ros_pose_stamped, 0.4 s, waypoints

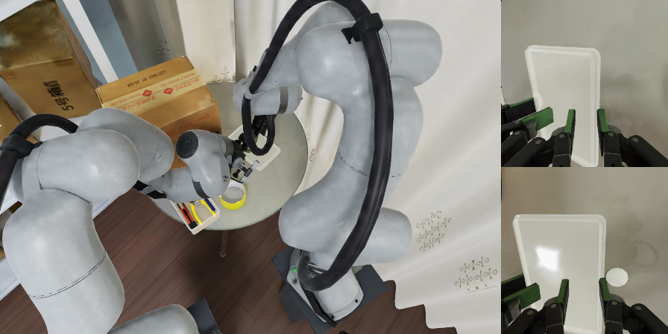R 456 -309 29, -4 18 -98, 29 -94 -19, 40. L 422 -233 22, 16 -55 -82, -22 79 -57, 30. Camera -84 33 988, 41 -24 -88, -50 -87 0
right_pose: {position: {x: 0.4560, y: -0.3090, z: 0.0295}, orientation: {x: -0.985, y: -0.147, z: 0.007, w: 0.093}}
right_gripper: {position: 0.0402}
left_pose: {position: {x: 0.4221, y: -0.2326, z: 0.0223}, orientation: {x: -0.132, y: 0.945, z: -0.297, w: 0.044}}
left_gripper: {position: 0.0296}

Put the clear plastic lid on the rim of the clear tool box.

right_pose: {position: {x: 0.4360, y: -0.2928, z: 0.0539}, orientation: {x: -0.982, y: -0.143, z: 0.023, w: 0.125}}
right_gripper: {position: 0.0398}
left_pose: {position: {x: 0.4181, y: -0.2366, z: 0.0631}, orientation: {x: -0.137, y: 0.945, z: -0.295, w: 0.042}}
left_gripper: {position: 0.0302}
